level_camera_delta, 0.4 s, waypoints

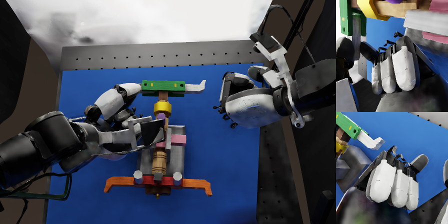R 157 615 393, 17 79 59, 82 -45 36, 23, tips 46 99 66, 49 48 71, 27 75 4, 40 74 -11, 54 71 -26. L -66 587 348, 7 1 100, -4 100 0, 11, tips 31 -93 68, 27 -57 71, 13 -73 13, 26 -76 -3, 41 -77 -15. Camera 684, 0 89 46, 100 0 0

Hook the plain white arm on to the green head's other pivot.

R500500500500500500506t500500500i500501500 L502498504500501499519t500500500i500500500m500500500
